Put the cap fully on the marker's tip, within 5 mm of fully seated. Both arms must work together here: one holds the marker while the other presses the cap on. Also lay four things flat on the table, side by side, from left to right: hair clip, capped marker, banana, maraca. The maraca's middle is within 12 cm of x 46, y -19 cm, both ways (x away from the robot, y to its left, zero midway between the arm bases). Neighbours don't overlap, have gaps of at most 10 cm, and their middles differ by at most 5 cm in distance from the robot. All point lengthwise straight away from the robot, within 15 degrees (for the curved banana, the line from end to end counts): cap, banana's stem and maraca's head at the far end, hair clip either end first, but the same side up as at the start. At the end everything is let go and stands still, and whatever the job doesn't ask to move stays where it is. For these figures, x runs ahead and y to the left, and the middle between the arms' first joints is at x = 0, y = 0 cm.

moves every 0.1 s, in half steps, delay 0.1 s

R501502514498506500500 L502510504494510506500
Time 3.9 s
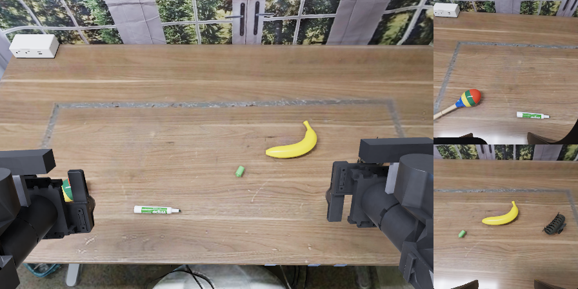C560 R555633300497567574600501503074 L436630299500566575600497504074

R502506528496510502500 L506518508489518511500
R502518564492522504500 L513542521475544525493
R505540592486534503500 L520574527458566534493
R505566617484546503500 L532606530446590539492
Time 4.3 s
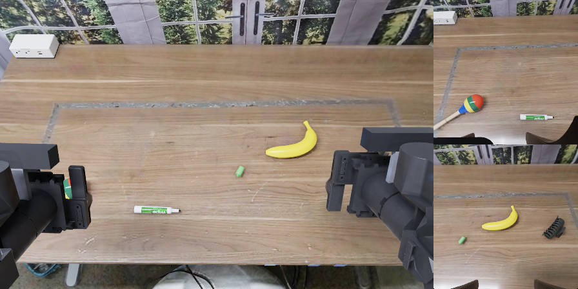C560 R555631305499567575600502499074 L435630302501567574600504495067

R505576622486552503500 L541624518440606541500
R507584623490556501495 L550628509442616537491
R507586623494558500495 L554626507444622531500
R505598618498560498500 L560628504451628523490
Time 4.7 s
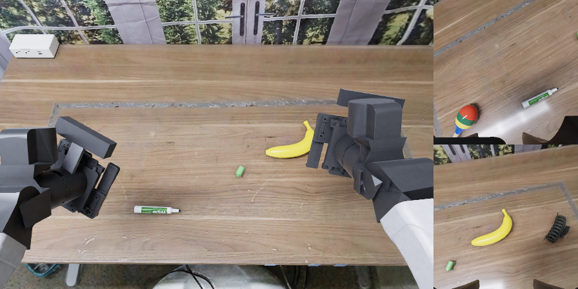C560 R553642325513572568597503478069 L440645310515584553584517449056

R503610614500560496500 L564630502453632515500
R500620602500556494500 L568630494458628504491
R501624592502554492500 L571628490460626496500
R504602566504544492500 L563606480469602490494
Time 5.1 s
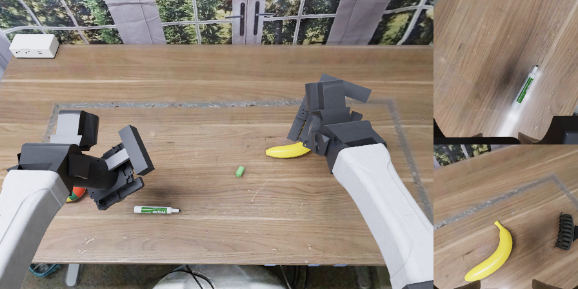C560 R551657345530573562589502454069 L447663314529593523539510409045

R505582544504536494500 L554582471473580488500
R509548523504524494500 L540550464479552489500
R509526515504516496500 L530530470482532491500
R506522506500510496500 L522522469484518493500
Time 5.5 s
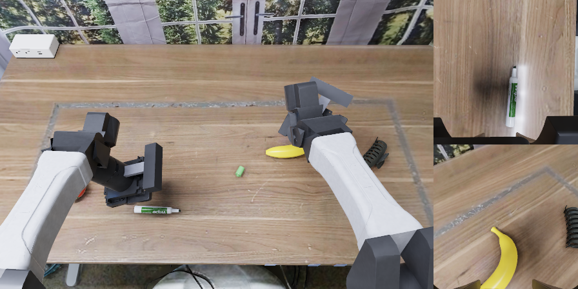C560 R551667352540571558581501442069 L452672314537593504505503400042

R504524504498508496500 L518524469484512495500
R502526502496506496500 L516528469482508497500
R502532498494506496500 L516528469482508497500
R500536496492504496500 L514526473484506497500
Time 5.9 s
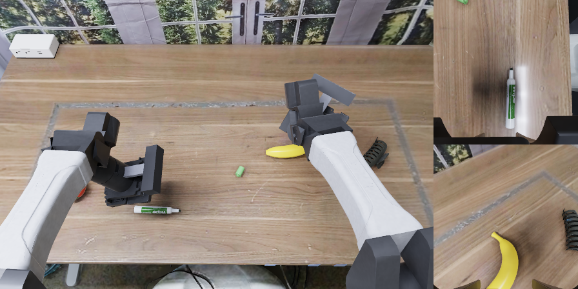C560 R552666354542569559580503440069 L453672313538593502500502400042

R500528494494502498500 L509520481488504497500
R500512494 L503508488494500500500
R502500496 L500502494
R502498496
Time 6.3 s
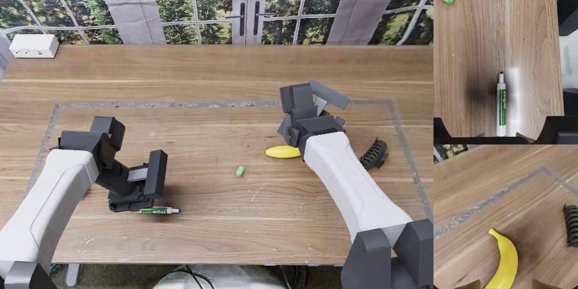C560 R551670353544570556579500439069 L454674310539592496497496400042

R500498496
R500498496
R500498496
R502498496
R502498496
R500498496
R500498496
R500498496
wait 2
R500496498
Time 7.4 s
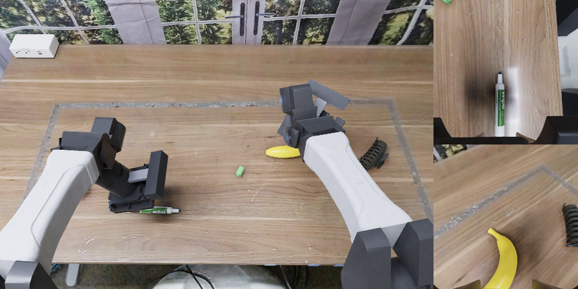C560 R551671353544570556579500439069 L455675309539592495497496400042

R500496500
R500494500
R500492500
R500494500
R509504511498498502500
R517514519496496504500
R530536536492494508500
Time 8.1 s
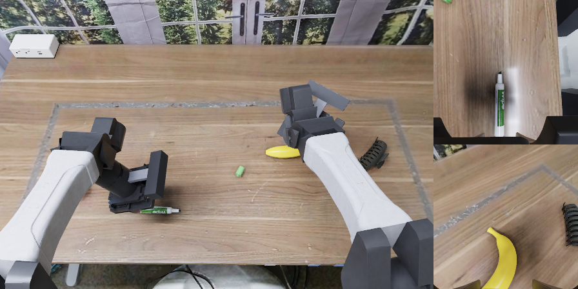C560 R552671353544571556579500439069 L455675309539592495498495400042

R543560551487490511500
R541592546485490509500
R529622526482490505500
R507620512484490503500
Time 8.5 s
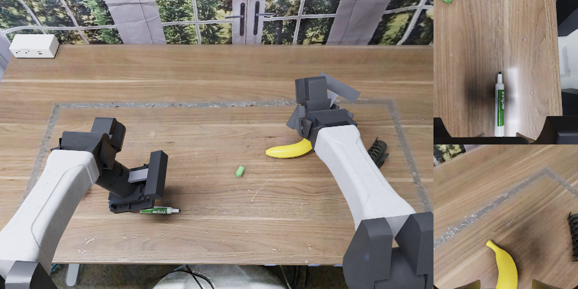C560 R558674359541573555579502439069 L454675309539592495498495400042

R493600514492490504500
R489578513496492504500
R491566514498494504500
R493558514498494502500
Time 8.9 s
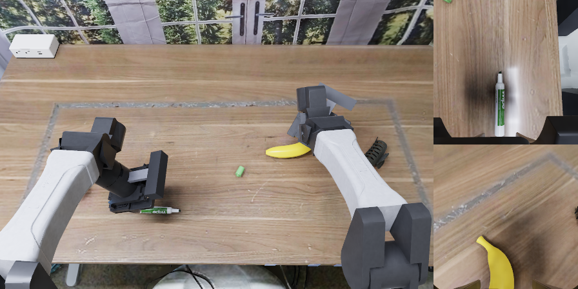C560 R560682359540575553580500440069 L454675309539592495498496400042

R494556508496494502500
R496556504494494502500
R496556504492494502500
R496552504492494502500
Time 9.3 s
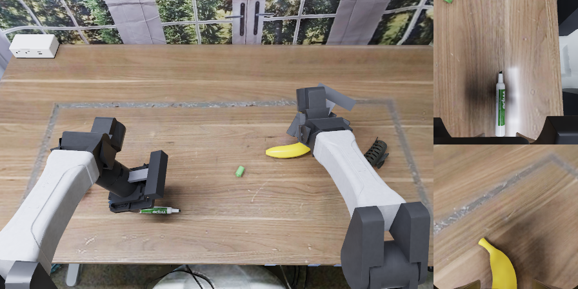C560 R559683360539574555580501440069 L454675310539592495498496400042

R496552504492496502500
R496544502494496502500
R498524504
R498498508
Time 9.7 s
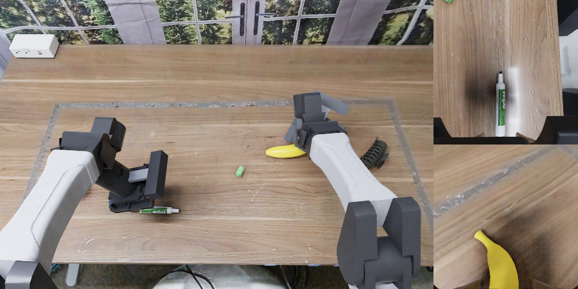C560 R559690359538577552581499442068 L454675310539592495498496400042

R497494510
R498494508
R500494508
R500494508
R500494508
R498494508
R498494508
R498494508
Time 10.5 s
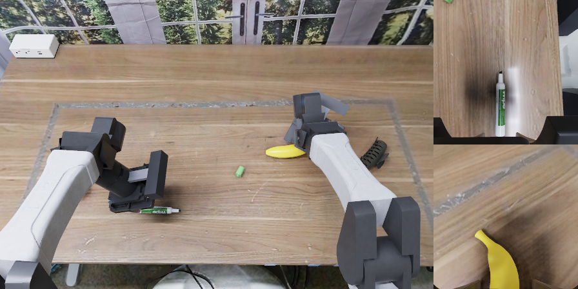C560 R559690360537576552582499443068 L454675310539592495498496400042

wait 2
R502500496
R502500496
R502500496
R502498496
R502500496
hold
R502500496
R502500496
R502500496498502498460
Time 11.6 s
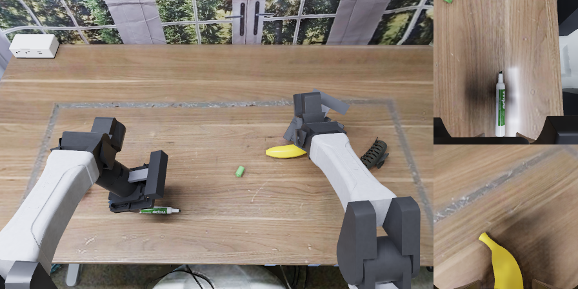C560 R558690361537576554582501443068 L454675310539592495498496400042

R502500496498500498460
R502498498498500498460
R504498498498500498464
R504498500500500498467
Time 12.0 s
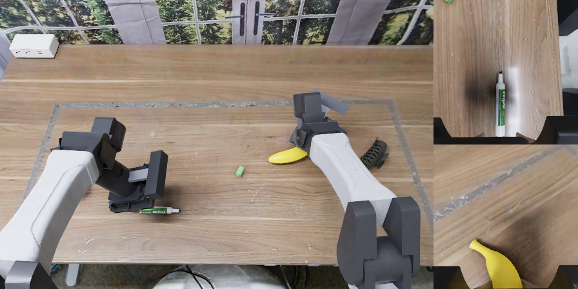C560 R558690360537576553582501443033 L454675310539592495498496400042

R504498500500500498467
R502500500500500500467
R500472504504500500490
R500444506508500498490
R500416506512500497490
R502390506516500495490
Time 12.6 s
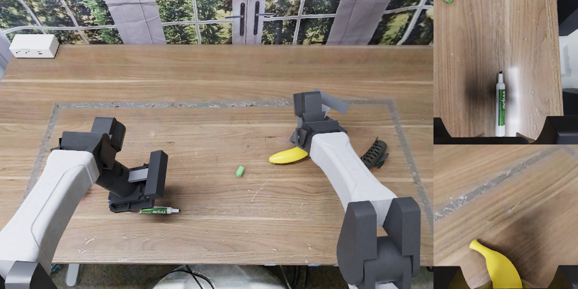C560 R559689360538576553582500442033 L454675310539592495498496400042

R500390504516500493490
R498388504519500491490
R496404508516498493490
R492424506512496495490
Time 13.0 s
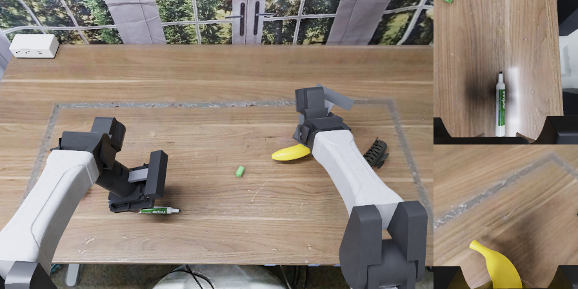C560 R560683360541574554581498441033 L454675310539592495498496400042

R492440504510496497490
R494444502510496499490
R494444504510496499490
R492444504510496499490
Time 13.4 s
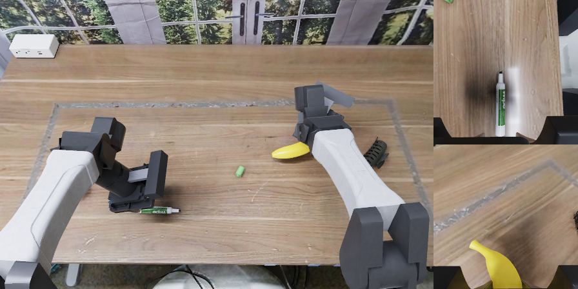C560 R560681360542573554581498441033 L454675310539592495498496400042

R492450504508496500490
R494464502506498500490
R498486500
R500506498
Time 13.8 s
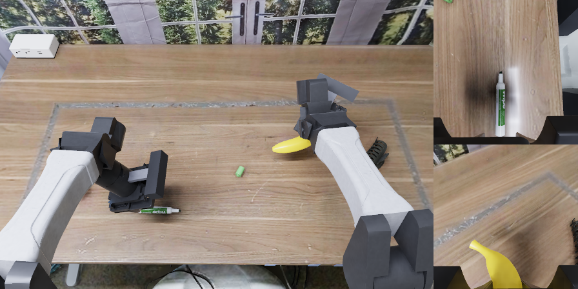C560 R559673361541570559582501442033 L454675310539592495498496400042

R500514498
R500514498
R500512498
R500512498
R500512500
R500512500
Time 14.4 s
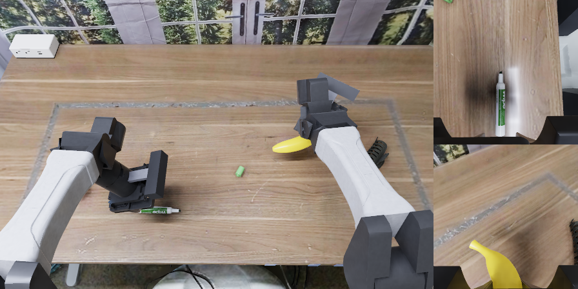C560 R559673361541570559582500442033 L454675310539592495498496400042

R500510500
R500510500
R500510500
R482476497504494502490
R462444492510486503490
R418448471508468502490
R377450453504452504490
R345454441504438506490
R333462438506430508490
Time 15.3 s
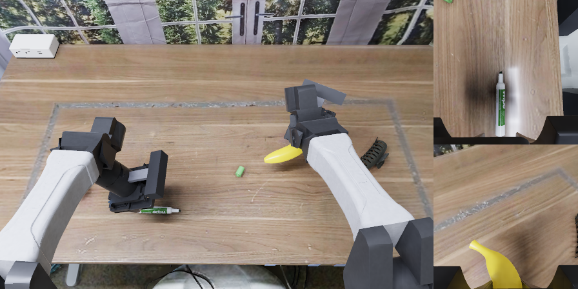C560 R548672353534572561589497454033 L454675310539592495498496400042

R340474423506426508490
R351480415506426508490
R361482408508426508490
R365480404509426511490
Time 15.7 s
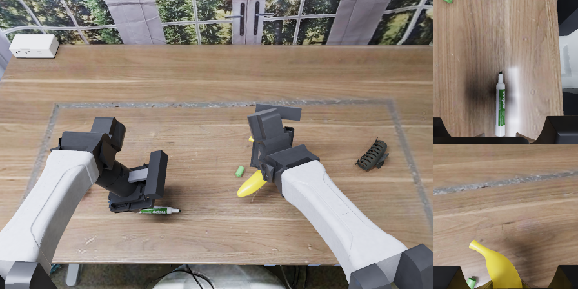C560 R525673336510576565599497488033 L454675310539592495498496400042

R389494417509436511490
R408506434511446511490
R444546467508464508490
R469580486502478504490
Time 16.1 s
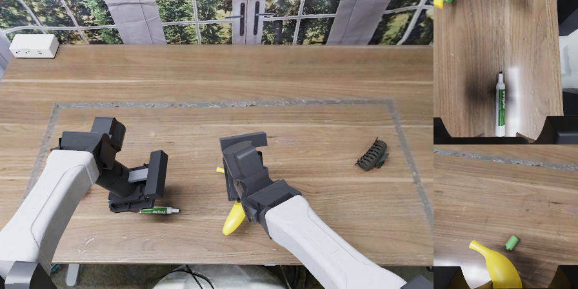C560 R510677320490577563598498518033 L454675310539592495498496400042

R482568503504488506490
R485560509504492506490
R488542503504494506490
R488524505504494506490
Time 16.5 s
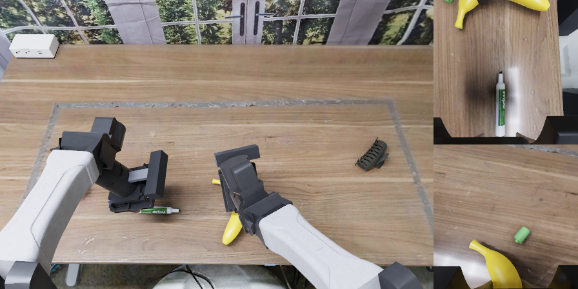C560 R509686319487577562597498523033 L454675310539592495498496400042

R490514505504494506490
R490514503502494504490
R492516500502496504490
R494518500
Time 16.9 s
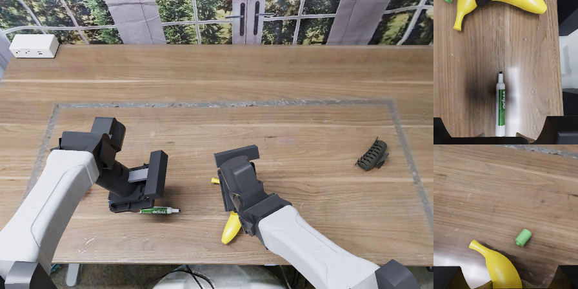C560 R508686320486576563597498524033 L454675310539592495498496400042

R494518498
R494518496
R498512496
R498504500
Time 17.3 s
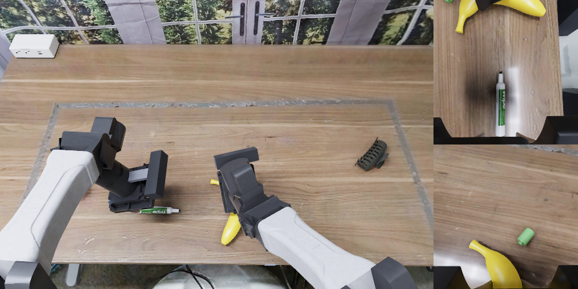C560 R508688319484576563597499525033 L454675310539592495498496400042

hold
hold
hold
hold
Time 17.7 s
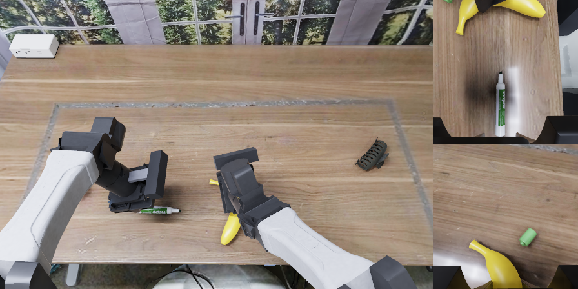C560 R507688319483575563597500525033 L454675310539592495498496400042

hold
R502500498498500500530
R502500498498500500530
R502500498498500500529
R502500498498500498509
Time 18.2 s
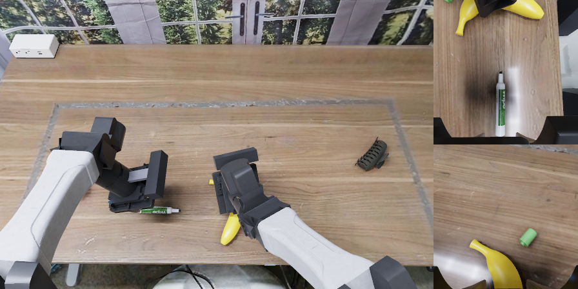C560 R507688319483575563597500525059 L454675310539592495498496400042

hold
hold
hold
hold
R500478502502500500500
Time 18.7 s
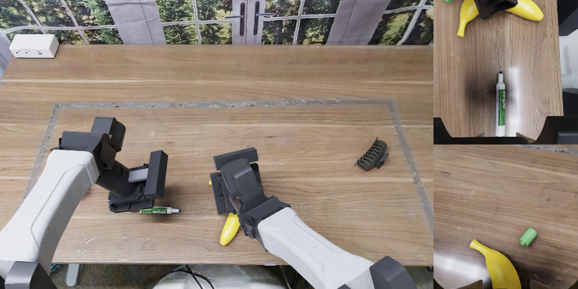C560 R507689319483576563597500526063 L454675310539592495498496400042

R498454506506500502500
R496418508508500504500
R493382512512500507500
R491374519508510508500
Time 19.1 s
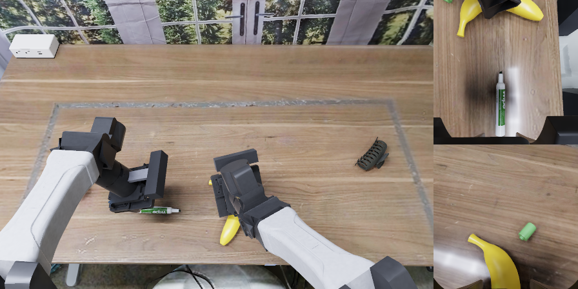C560 R508688318485578561597499526063 L454675310539592495498496400042

R491380523504520508500
R492426526492542508490
R503474518480562503490
R509506519476578501491
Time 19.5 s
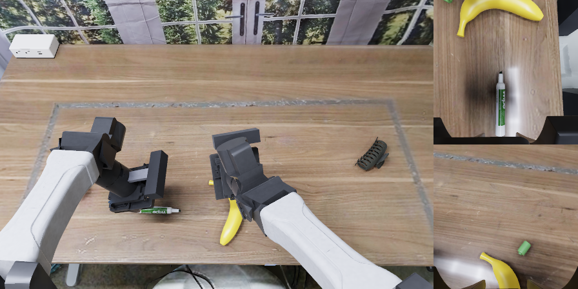C560 R505672323486576563598504517053 L454675310539592496498496400042

R513532511474586496500
R520530501480588493490
R522512503490586491500
R522498501498570492494
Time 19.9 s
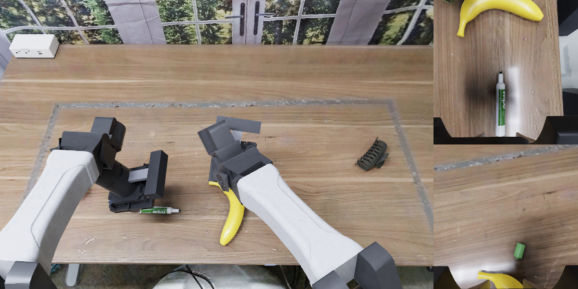C560 R503675329508583555598503480040 L454675310539592496498496400042

R522492501502556492500
R520494497502538494500
R514496499504524494500
R508496500504516496500
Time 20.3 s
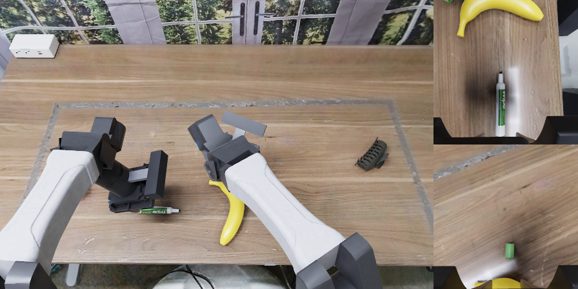C560 R504675330522584550591501459037 L454675310539592496498496400042

R504494504504510496500
R500494506506508498500
R498492508506506498500
R498494508506504498500
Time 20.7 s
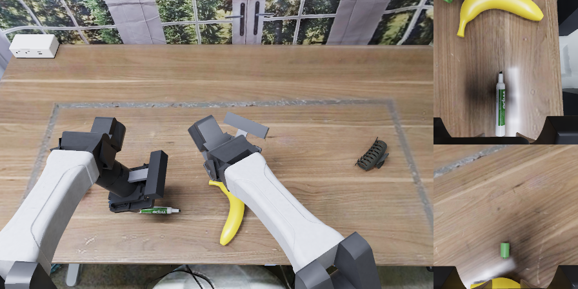C560 R506675329526584548589499454037 L454675310539592496498496400042

R498494506
R498498504
hold
hold
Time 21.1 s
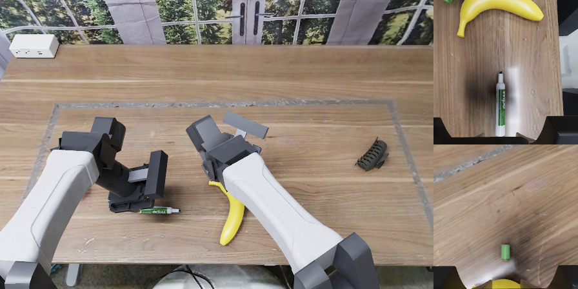C560 R506675330527582550588499453037 L454675310539592496498496400042

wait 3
R503512512 L508516500
R509528523 L516530503
R518552539 L528556504
R523572551 L536574508
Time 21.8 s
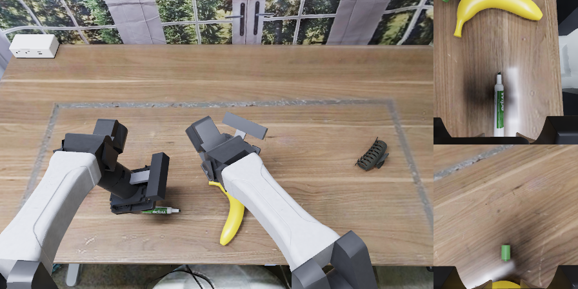C560 R505677331528582549588499453037 L455677309539592495497495400042

R525570550 L529576512
R522562539 L519572515
R511542523502496504500 L507560518
R503530512502494504500 L501556514
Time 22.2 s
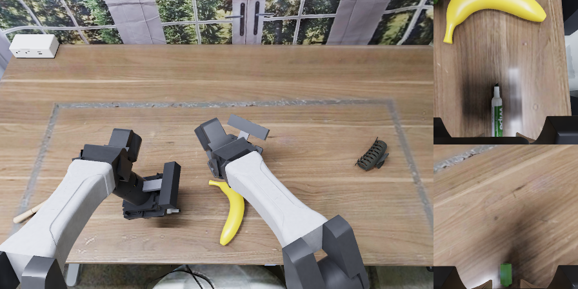C560 R509687337529582549587498451037 L460683309539592496496497400042

R502524504500494504500 L500548508
R504524498496496504500 L500542502496496502500
R504520496496496502500 L498540498494496502500
R504520494494496502500 L498538496492496502500
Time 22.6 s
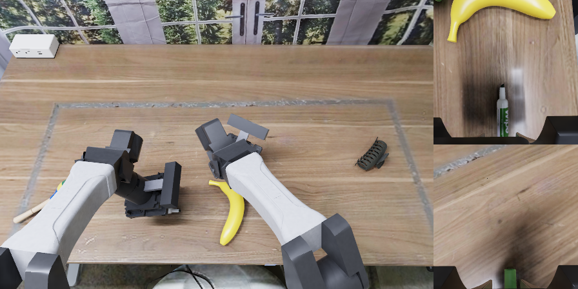C560 R508688338528581552588500452037 L460685310539592498496500400042

R504520494494496502500 L498534498494496502500
R506520494494496502500 L498532498494496502500
R506518494496496502500 L498530498494498502500
R506514496 L498522496
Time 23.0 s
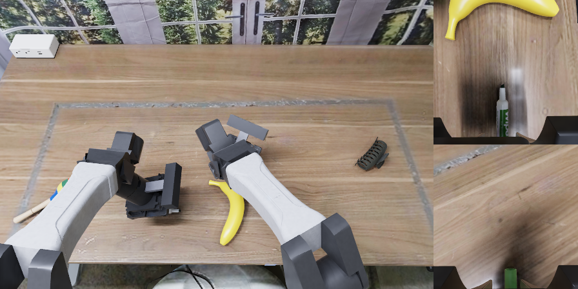C560 R508689338527582551588500453037 L460688310539592498497499400042

R504506498 L498512498
hold
hold
hold
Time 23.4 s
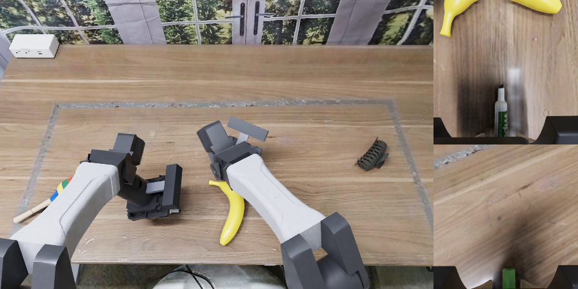C560 R509690338527582551589499454037 L460689310539592496498497400042

hold
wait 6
R502502498500502502462 L500502500500500500460
R502502498500502502462 L500502500500500500460
R504502496498504502476 L500502500500500500472
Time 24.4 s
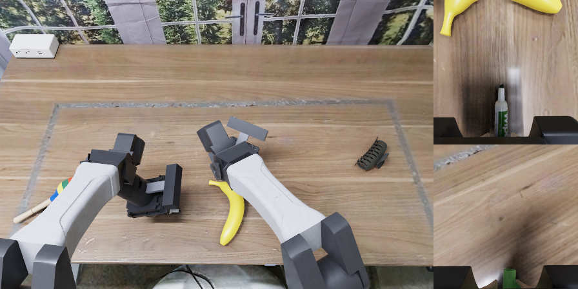C560 R508690338526582551589500455023 L460689310539592496498497400029

R502496496500504502486 L500496500500500500486
R502496496498504502486 L498498500498500500486
R504496496498504502486 L498498500498500500486
R502472498502504502490 L500480502500500500490
R500450500506504502490 L500464502502502500490
R500420500510504501490 L500432502
R502388500514504499490 L500400500504500498490
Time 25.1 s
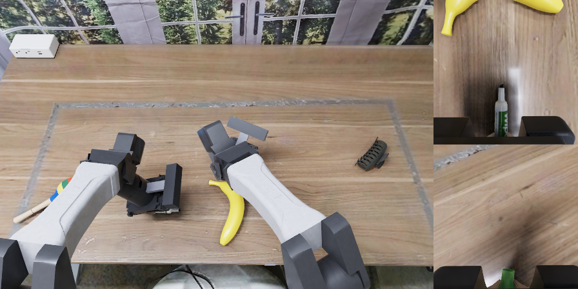C560 R508690338526582551589500455014 L460689310538592497498497400014

R502382498514504495490 L500394498502500498490
R502376500518504493490 L501400490498502498490
R500386508520504495490 L499418484
R500402506518504495490 L499434484
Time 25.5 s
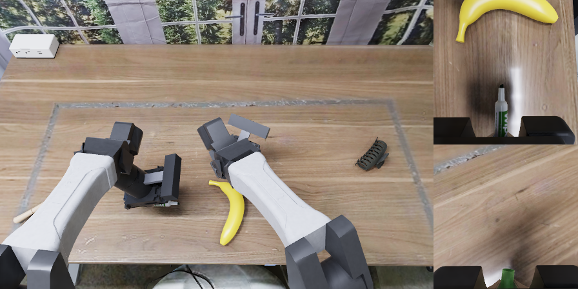C560 R510686337528581551589498454014 L460681312538592497498497400014

R498416504514502497490 L499450480
R496420504514502499490 L499452486
R494420506514502499490 L500452492
R492420506514502499490 L500452494
